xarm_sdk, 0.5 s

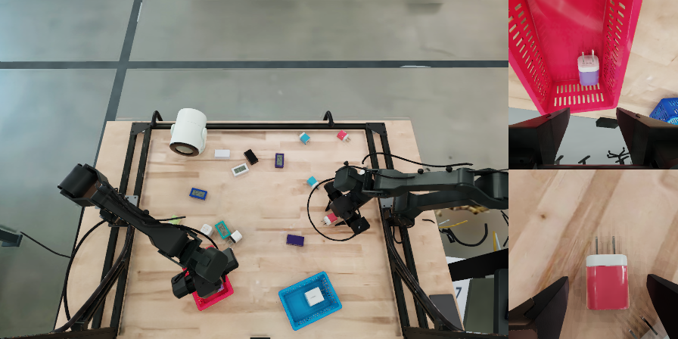R 1 -250 29, -24 44 -87, 88 47 -1, 54. L -218 133 89, -37 -30 -88, 44 -89 12, 53. Camera -292 21 1027, 43 0 -91, 0 -100 0
right.set_servo_cartesian([0.8, -249.7, 29.0, -179.5, -30.0, 117.5])
right.set_gripper_position(571)
left.set_servo_cartesian([-218.4, 133.1, 89.1, 172.2, 27.4, 23.0])
left.set_gripper_position(565)

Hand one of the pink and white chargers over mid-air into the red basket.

right.set_servo_cartesian([-1.0, -247.5, 18.1, -179.5, -30.0, 118.0])
right.set_gripper_position(120)
left.set_servo_cartesian([-218.3, 133.2, 89.0, 172.3, 27.4, 23.0])
left.set_gripper_position(570)
